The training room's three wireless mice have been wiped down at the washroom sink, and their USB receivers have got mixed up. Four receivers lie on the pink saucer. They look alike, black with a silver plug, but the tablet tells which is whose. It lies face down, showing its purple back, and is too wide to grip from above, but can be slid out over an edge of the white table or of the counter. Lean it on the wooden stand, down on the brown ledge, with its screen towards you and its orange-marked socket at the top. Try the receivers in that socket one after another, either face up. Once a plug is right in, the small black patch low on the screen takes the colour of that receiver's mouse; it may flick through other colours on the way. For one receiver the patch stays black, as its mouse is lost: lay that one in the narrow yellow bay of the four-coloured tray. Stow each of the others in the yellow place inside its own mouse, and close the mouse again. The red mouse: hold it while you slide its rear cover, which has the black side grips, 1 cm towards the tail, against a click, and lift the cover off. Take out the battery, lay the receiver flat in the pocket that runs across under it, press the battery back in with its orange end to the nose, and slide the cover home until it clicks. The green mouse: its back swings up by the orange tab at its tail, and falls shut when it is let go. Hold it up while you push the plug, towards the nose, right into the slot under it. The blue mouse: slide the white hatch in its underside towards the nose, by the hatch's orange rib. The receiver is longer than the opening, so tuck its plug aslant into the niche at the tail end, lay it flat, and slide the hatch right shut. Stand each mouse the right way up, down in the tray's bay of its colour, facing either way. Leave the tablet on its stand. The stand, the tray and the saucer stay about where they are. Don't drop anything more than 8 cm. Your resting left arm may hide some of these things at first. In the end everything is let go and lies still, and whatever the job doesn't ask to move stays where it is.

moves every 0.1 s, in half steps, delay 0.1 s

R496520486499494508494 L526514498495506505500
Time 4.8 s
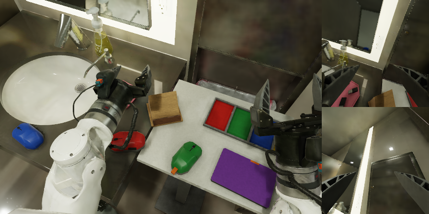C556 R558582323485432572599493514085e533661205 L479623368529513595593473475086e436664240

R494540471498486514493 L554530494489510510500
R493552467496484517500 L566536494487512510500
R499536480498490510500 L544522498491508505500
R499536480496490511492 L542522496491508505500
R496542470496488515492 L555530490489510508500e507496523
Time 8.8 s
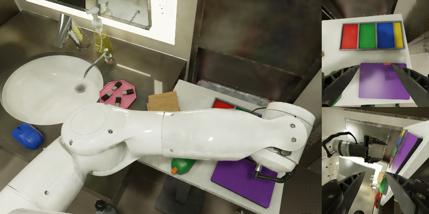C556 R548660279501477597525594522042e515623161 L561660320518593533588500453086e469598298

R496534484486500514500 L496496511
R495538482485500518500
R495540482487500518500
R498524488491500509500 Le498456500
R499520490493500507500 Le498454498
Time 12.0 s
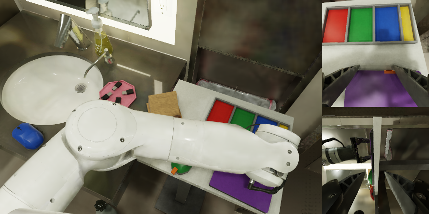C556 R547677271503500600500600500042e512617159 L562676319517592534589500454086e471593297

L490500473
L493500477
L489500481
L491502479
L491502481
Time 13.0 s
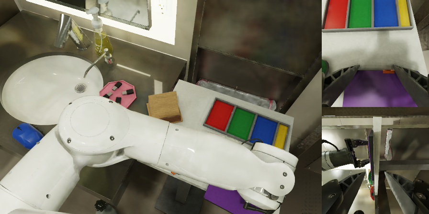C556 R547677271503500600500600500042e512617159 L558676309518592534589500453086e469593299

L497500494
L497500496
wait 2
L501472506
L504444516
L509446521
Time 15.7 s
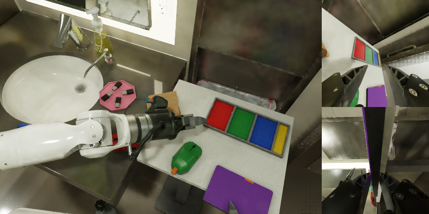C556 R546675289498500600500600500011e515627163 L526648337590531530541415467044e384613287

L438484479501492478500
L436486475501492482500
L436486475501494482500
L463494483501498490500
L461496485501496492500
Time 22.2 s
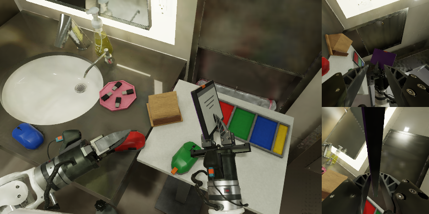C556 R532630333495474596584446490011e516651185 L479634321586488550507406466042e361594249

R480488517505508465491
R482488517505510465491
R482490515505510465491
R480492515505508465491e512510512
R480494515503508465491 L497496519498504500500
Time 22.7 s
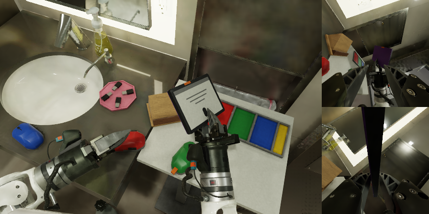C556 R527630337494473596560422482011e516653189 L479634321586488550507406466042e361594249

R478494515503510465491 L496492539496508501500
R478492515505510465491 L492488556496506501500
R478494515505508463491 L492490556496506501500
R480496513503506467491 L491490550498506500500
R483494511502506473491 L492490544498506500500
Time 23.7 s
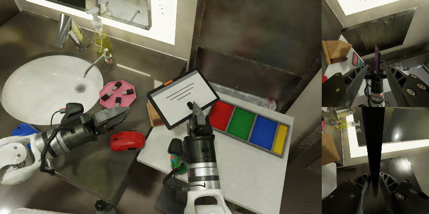C556 R520631343494475596513404475011e520656193 L477631336591491541503404472042e362598254

R492494503503502492491 L496496517
R492492503503502492491 L497494519500500500500
R492492503503502492491 L498496516498502500500
R494492503501502492491 L496496517
R496494503501500494491 L496496513
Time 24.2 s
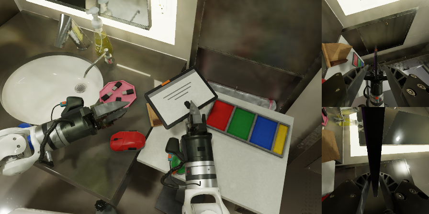C556 R519631344494475597504403475011e521657194 L477630339592492539503404473042e363599256

R498490500 L499498508
R498490498 L501498504
R498492498 L499498504
R498492498 L499498504
R498494500 L499498504
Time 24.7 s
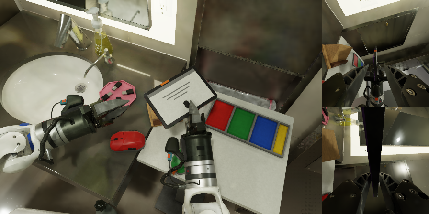C556 R518631344493475597502403475011e521657195 L477630340592492539503404473042e363599256

R498496500
hold
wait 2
L528498512
L554496522
L545494516
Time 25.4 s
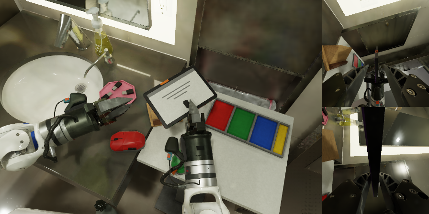C556 R518631344493474596502403474011e521657195 L480630342591493540504404473042e364601259

L535496517
L537498521
L528494514
L520496511
L522498513
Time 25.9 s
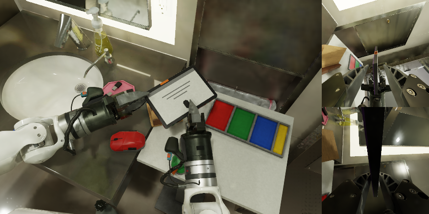C556 R518631344493474596502403474011e521657195 L490629346592492539503404473042e367606266

L524498509
L511498506
L507498507
L509498509
L513498506
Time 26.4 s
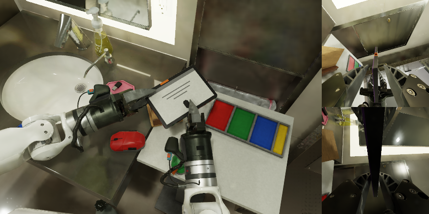C556 R518631344493474596502403474011e521657195 L494629348592492539503404473042e369608269

L513498506
L513498506
L509498507
L503500504500500500460
L498500502500500500460
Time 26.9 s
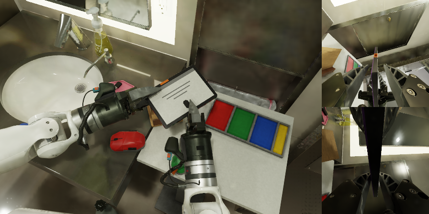C556 R518631344493474596502403474011e521657195 L497628349592492539503404473034e370609271

L500500500500500500474
L500500500500500500491
L500500500500500500491
L500500500500500500491
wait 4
R500500500500500500531
R500500500500500500530
R500500500500500500522
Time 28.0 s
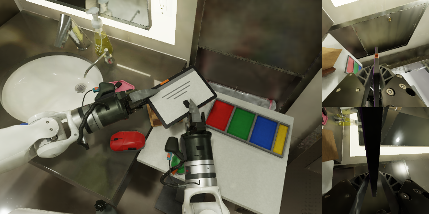C556 R518630344493474596502403474027e521657195 L497629349592493539504404473010e370609271

R500502500500500500505
hold
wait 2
R503506477
R504510461
R504514461
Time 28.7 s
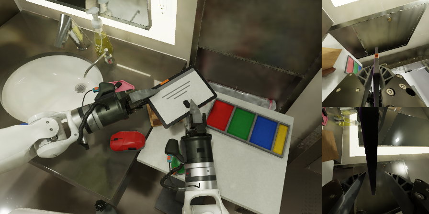C556 R518631342493474596502404474040e521656193 L497628349592492539504404473010e370609271

R503508477
R503508481
R503506479
R503508479
R504506483
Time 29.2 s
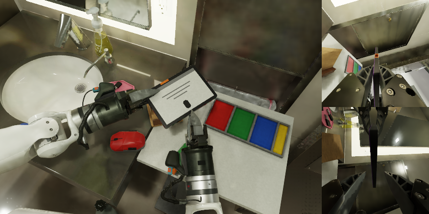C556 R518633335493474596502404474040e522652186 L497628349592492539503404473010e370609271

R504504485
R504504487
R504504487
R504504487
R504504489
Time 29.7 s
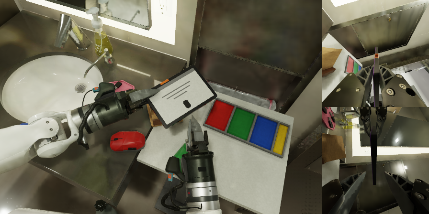C556 R518633332493474596502403474040e522650182 L497628349592492539503404473010e370609271

R505502493
R504500497
hold
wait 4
L494510515509506509491
L488518528521512517491
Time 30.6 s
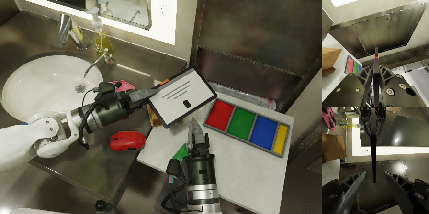C556 R519634331493474596502403474040e523649181 L497629349592493538504404472010e371609272

L480522541525512519491
L480522541523514519491
L480524543523514519491
L480522543525514519491
L480524541525516517491
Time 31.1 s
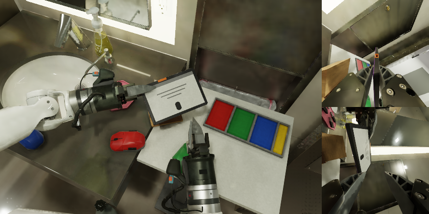C556 R519634331493474596502403474040e523649181 L494634357597502523514414450010e375610278

L480524543524516515491
L480530543522514513491
L482530539518510512491
L485526533513506508491
L489522524507502505491
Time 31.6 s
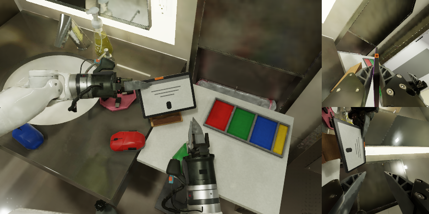C556 R519634331493474596502403474040e523649181 L490640365599510510514428432010e384611288

L494522515
L498520510
L497520508
L497520507
L497520507
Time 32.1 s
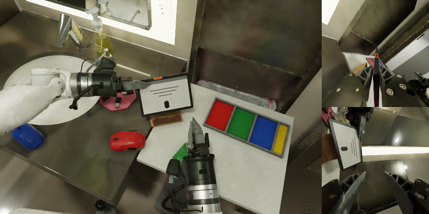C556 R519634331493474596502403474040e523649181 L489644369599511510515430431010e388612291

L499518504
L499516504
L498510502
L498506500
L498504500
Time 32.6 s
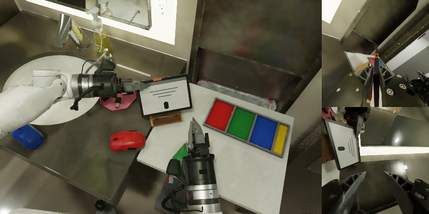C556 R519634331493474596502403474040e523649181 L489647370599511510515430431010e389613292

L498504500
L500506500
L500506498
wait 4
L497512505
L495522507
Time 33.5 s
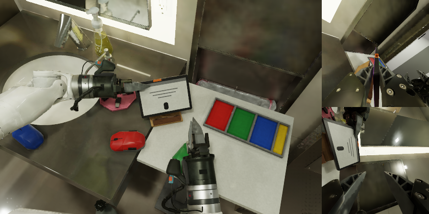C556 R519634331493474596502403474040e523649181 L489648369599511510515430431010e389613292

L495522507
L497516505
L497514505
L496516503
L496516503
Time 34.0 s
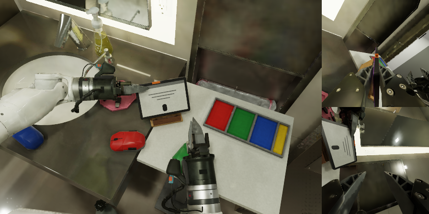C556 R519634331493474596502403474040e523649181 L488652371599511510515429431010e391615293

L500514498
L503512493
L503508493
L501504496
hold
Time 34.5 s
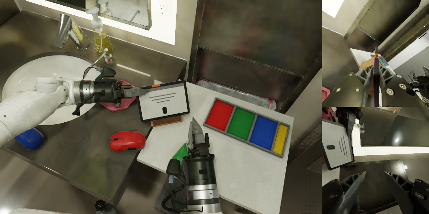C556 R519634331493474596502403474040e523649181 L488655370599511510515429431010e392616293

L500500500500500500521
L500500500500502500521
L500500500500502500515
hold
hold
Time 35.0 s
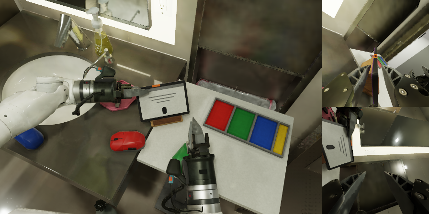C556 R519634331493474596502403474040e523649181 L488655370599511510515429431029e392616293

hold
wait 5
L477486509
L455470521
L442472529501496510500
L441486525503494520500
